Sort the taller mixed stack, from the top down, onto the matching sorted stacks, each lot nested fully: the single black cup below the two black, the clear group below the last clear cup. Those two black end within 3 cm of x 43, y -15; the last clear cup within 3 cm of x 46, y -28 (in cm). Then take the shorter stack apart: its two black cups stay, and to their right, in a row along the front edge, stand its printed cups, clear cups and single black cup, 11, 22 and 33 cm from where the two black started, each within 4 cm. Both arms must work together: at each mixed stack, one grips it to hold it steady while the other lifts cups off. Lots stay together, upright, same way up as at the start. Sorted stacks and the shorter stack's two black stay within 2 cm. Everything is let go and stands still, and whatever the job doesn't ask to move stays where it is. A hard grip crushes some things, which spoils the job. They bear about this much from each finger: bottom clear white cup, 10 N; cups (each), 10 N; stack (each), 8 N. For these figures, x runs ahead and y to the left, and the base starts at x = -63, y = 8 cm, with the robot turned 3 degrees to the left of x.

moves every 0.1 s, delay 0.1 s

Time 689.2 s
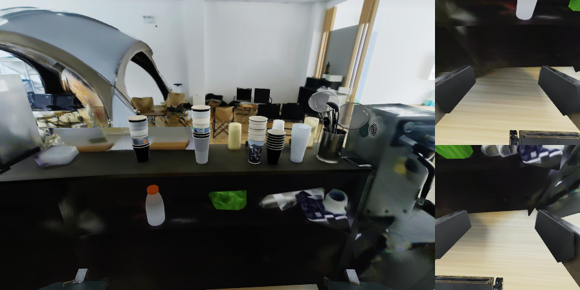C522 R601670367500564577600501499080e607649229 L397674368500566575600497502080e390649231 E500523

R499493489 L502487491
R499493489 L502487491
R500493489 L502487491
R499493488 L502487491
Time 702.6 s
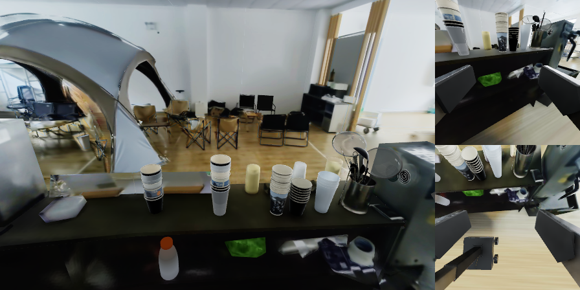C522 R645577355500584554600500499080e685561256 L533654341541508591591501459080e424651244 E500523

B518510500
B517510500
B517510500
B517510500
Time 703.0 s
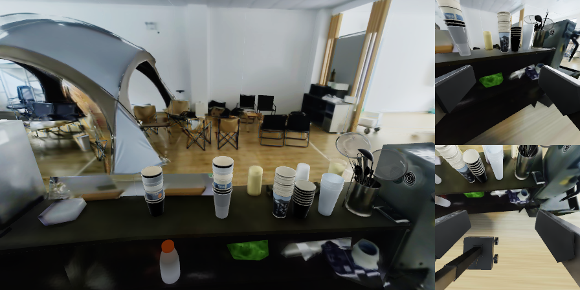C522 R644576353501584554600500498080e682560254 L532653340542508590591501458080e421650245 E500523

B517510500
B517510500
B517510500
B517510500
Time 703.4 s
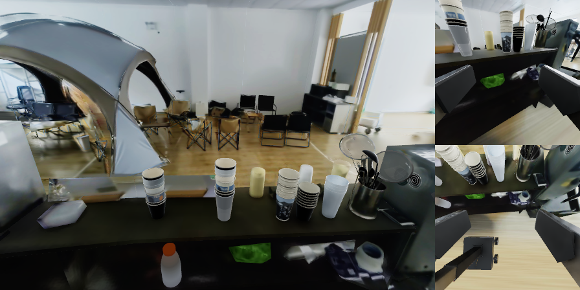C522 R642577356501584554600500498080e681561256 L531654342542508590591501458080e420651246 E500523

B517510500
B517510500
B517510500
B517510500
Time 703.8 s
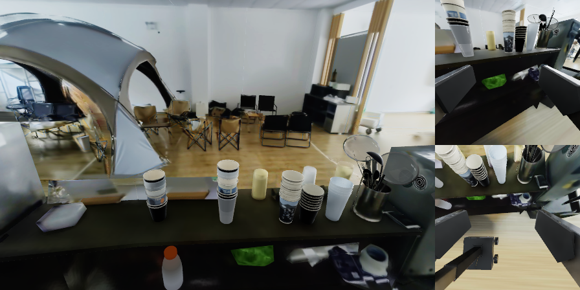C523 R645576354501584554600500499080e684560255 L533654340542508591591501458080e423650244 E500523

B517510500
B517510500
B517510500
B517510500
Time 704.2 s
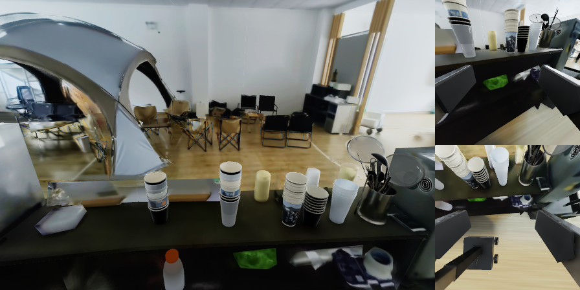C522 R645576354501584554600500499080e684560255 L534654340542508591591501458080e423650244 E500523

B517510500
B517510500
B517510500
B517511500
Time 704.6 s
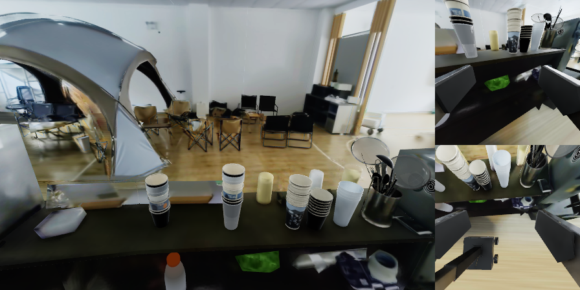C522 R644577354501584554600500499080e683560255 L533654340542508591591501458080e422651244 E500523

B517511500
B518510500
B518510500
B518510500
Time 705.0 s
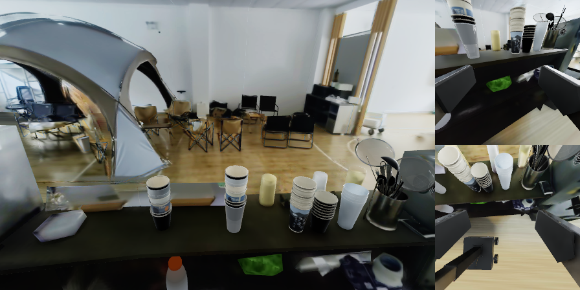C523 R643577357501584554600500499080e682561258 L531655343542508591591501458080e421651247 E500523

B517510500
B517510500
B517510500
B517510500
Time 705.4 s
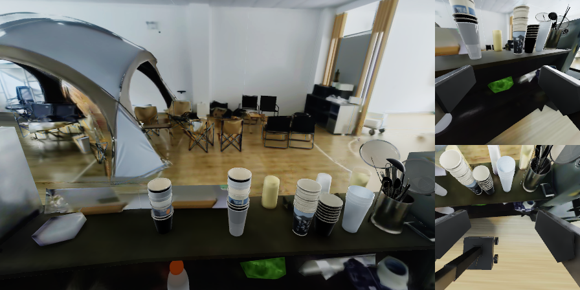C522 R644576353501584554600500499080e683560254 L532654339541508591591501459080e422650243 E500523

B517510500
B517510500
B517510500
B517510500
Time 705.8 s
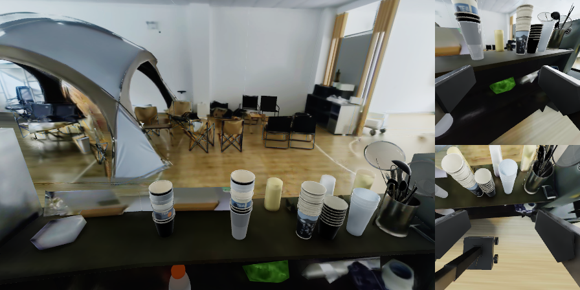C522 R642573358501584554600500498080e680557258 L530651345542508590591501458080e419647250 E500523

B517510500
B517510500
B517510500
B517510500
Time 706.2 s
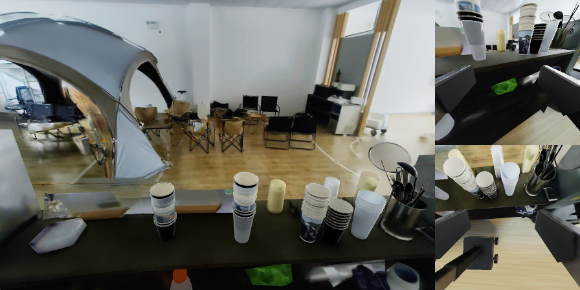C522 R646580357500584554600500500080e686564258 L534658342540508591591501459080e425654244 E500523

B517510500
B517510500
B517510500
B517510500
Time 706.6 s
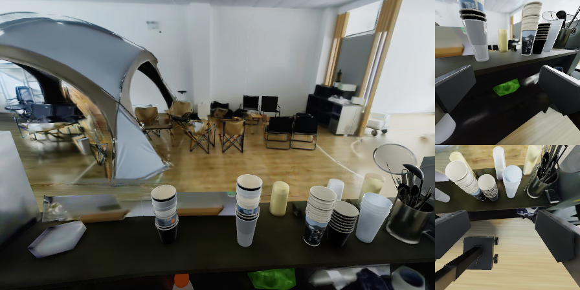C522 R645579354501584554600500499080e684563254 L533656340542508591591501458080e423653243 E500523

B517510500
B517510500
B517510500
B517510500
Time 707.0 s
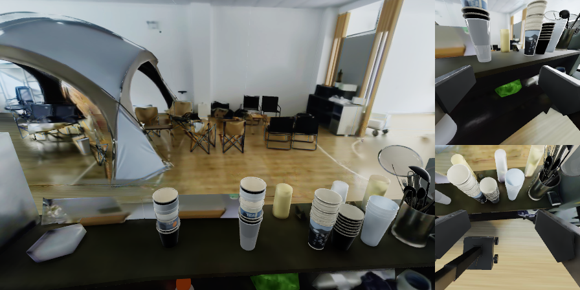C522 R647576355500584554600500500080e687560256 L535654340541508591591501459080e426650243 E500523

B517511500
B517511500
B517510500
B517510500
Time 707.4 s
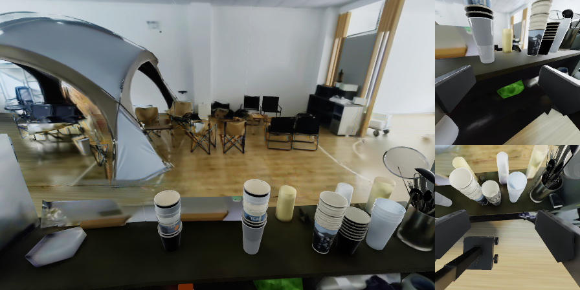C522 R644574358500584554600500499080e684558259 L533652343541508591591501459080e423648246 E500523

B517510500
B517510500
B517510500
B518510500
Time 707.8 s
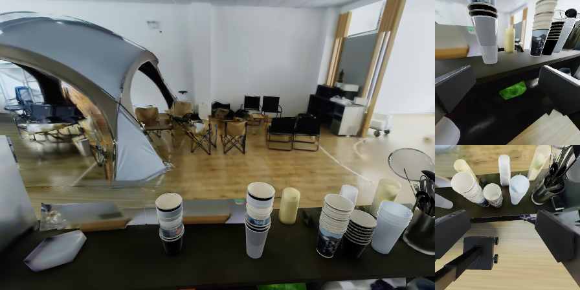C522 R643574356501584554600500499080e682558256 L532651342542508591591501458080e421648246 E500523

B518510500
B517510500
B517510500
B517510500
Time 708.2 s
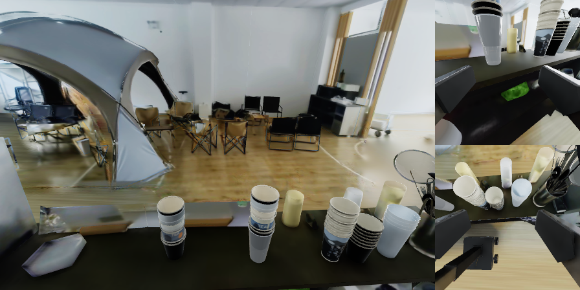C522 R647572355500584554600500499080e687556256 L535650341541508591591501459080e426646244 E500523

B517510500
B517510500
B517510500
B517510500
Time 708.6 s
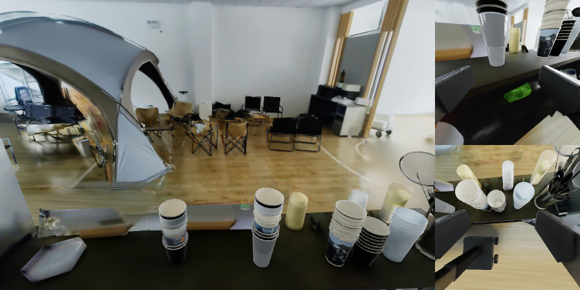C522 R648574357501584554600500499080e688558258 L537651343541508591591501459080e427648246 E500523

B517510500
B517510500
B517510500
B517510500
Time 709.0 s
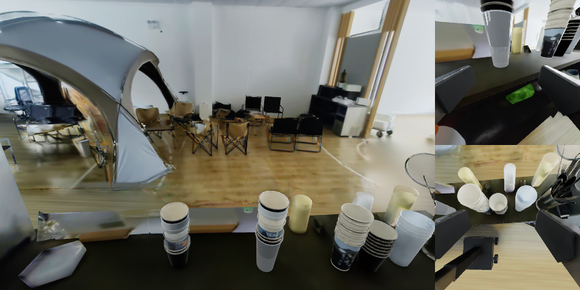C523 R646576352501584554600500498080e685560253 L534654338542508591591501458080e424650243 E500523

B517510500
B513508500
B509506500
B505503500
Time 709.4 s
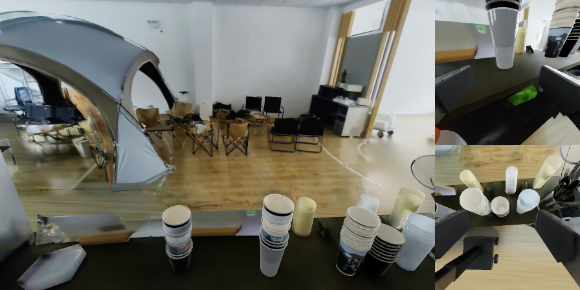C522 R643577352501584554600500499080e682561253 L531655338541508591591501458080e421651242 E500523

hold
hold
hold
E400565
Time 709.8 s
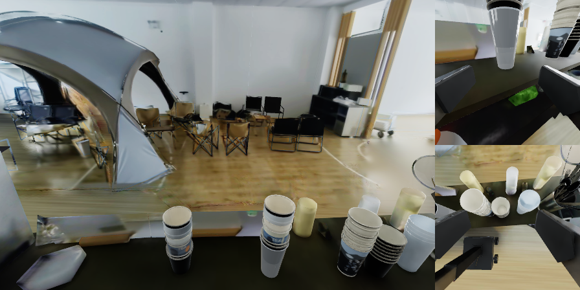C522 R643577352501584554600500499080e682561253 L531655338541508591591501458080e421651241 E498524

E400565
E445524
E487502
hold
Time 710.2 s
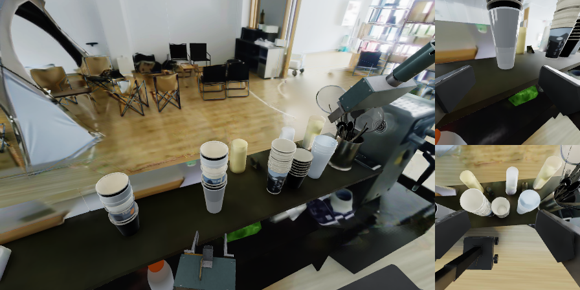C535 R599575397483584551595500532080e668558316 L498652347509508599600501491080e426648219 E480535

hold
L501501506500502500500e497499505
L501505522501506500500e488499520
L498508540501511500500e477496536
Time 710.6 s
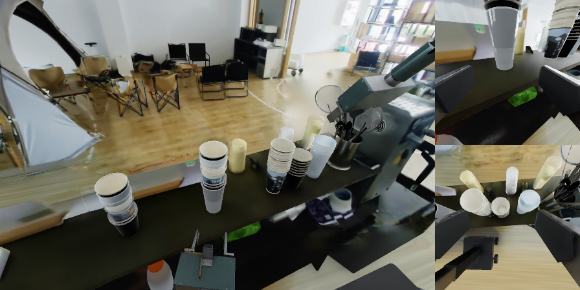C535 R598575397483584551595500532080e668558317 L498652349512507599599500488080e424648222 E480535

L492508549500512500500e471493544
L487505547500510501500e473490542
L489501531500506501500e482492527
L494500513e492496511
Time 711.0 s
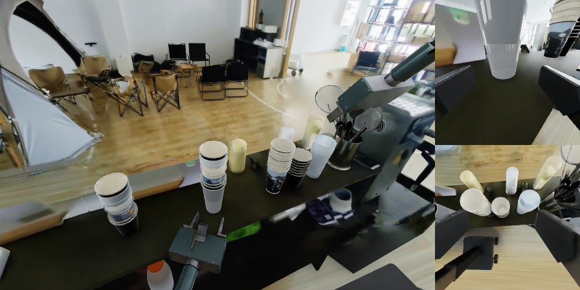C535 R598575397483584551595500532080e668558317 L496655367527507596596500473080e415646237 E480535

L499498503
hold
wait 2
L503501510e502495511
L511503531e510484533
